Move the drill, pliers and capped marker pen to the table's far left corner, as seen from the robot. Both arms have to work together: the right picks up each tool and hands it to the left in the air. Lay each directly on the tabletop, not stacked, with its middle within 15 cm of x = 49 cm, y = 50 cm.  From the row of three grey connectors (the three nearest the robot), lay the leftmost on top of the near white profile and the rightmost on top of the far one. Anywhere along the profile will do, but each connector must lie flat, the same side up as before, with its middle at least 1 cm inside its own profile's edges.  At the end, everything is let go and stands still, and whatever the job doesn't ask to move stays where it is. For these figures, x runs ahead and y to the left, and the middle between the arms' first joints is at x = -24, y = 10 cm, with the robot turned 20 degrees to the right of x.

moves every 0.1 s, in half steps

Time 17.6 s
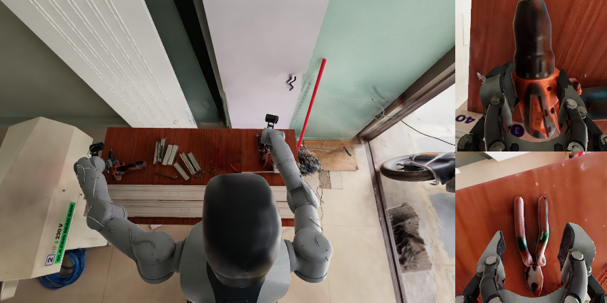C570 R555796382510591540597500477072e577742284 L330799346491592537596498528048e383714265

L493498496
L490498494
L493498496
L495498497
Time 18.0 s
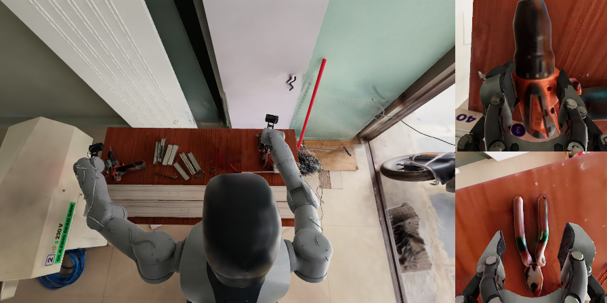C570 R555796382510591540597499477072e577742284 L329799346491592537596498528048e383714265

L496496499
L495496497
L493498496
L493498496
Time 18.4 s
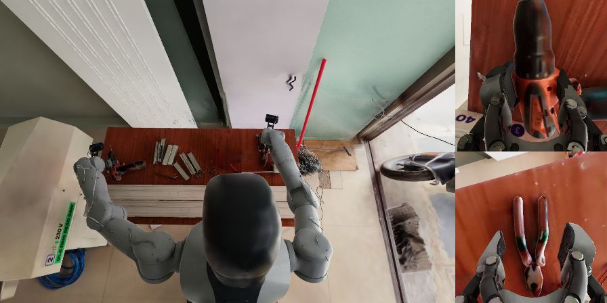C570 R555797382510591539597499477072e577742284 L330799346491592537596498528048e383714265

L493498496
L495498497
L495498497
R498518499 L495498497501498502521
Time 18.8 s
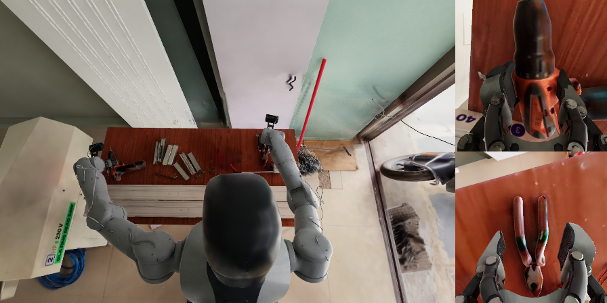C570 R555797382510591540597499478072e577743284 L329799346490592537596499528049e382714265

R497536497 L495498497501498502521
R495544495 L495498497498500501518
R495540497 L497506490496500501505
R498536499 L500478492
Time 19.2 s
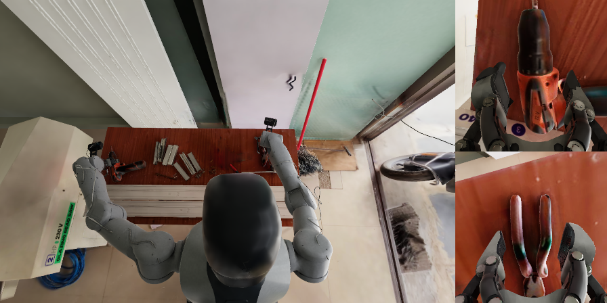C570 R555805382510591540597499478072e575744283 L329797347490592538596498529068e382713264

R498534499 L499450490
R498520499 L492432488
R498506501 L495432491
L497464490
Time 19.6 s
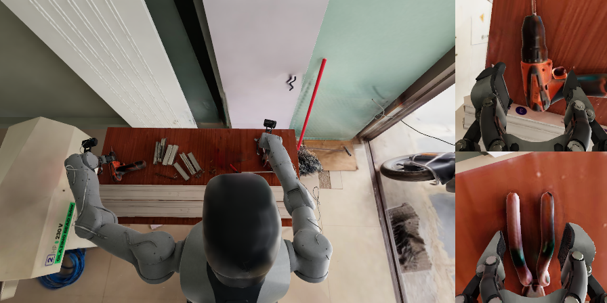C570 R555809381510592539597499478072e574745282 L329784346490592538596499529068e377708258

L498492492
R499496502 L500508492
R499496502 L497510490
L497510490
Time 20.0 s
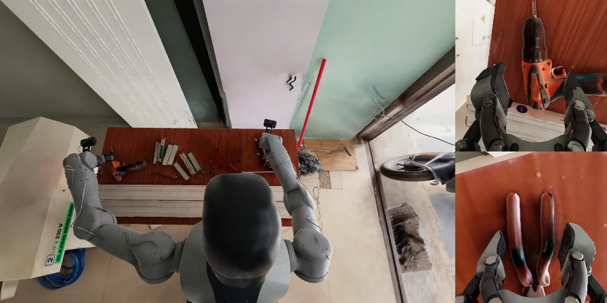C570 R554809381510591539597499478072e574745282 L329782347490592539596499529068e377707258

L497510490
L500510492
L500508492
L500508492
L500510492
L500510492
L500508492
L500508492
L500510492
L500510492
L500510492
L500510492
L499510490
L500508492
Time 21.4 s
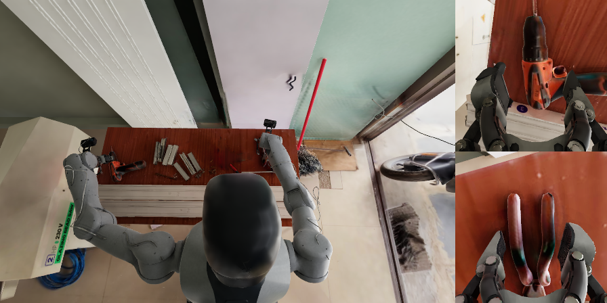C570 R554808381510591539597499478072e574745282 L329783346490592538596499529068e377707257

L498504494
L499502496
L499502496
L499502496
L499502496
L499504496
L497502497
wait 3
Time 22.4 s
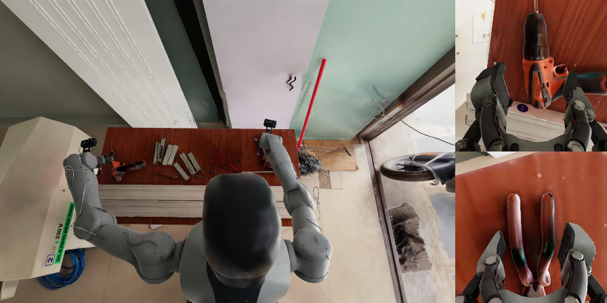C570 R554808381510591539597499478072e574745282 L329783345489592537596499529068e377708257

hold
R500500500500500500469 L530498504504500491500
R500500500500500500469 L560494508507500479500
R500500500500500500480 L587490507509500471500
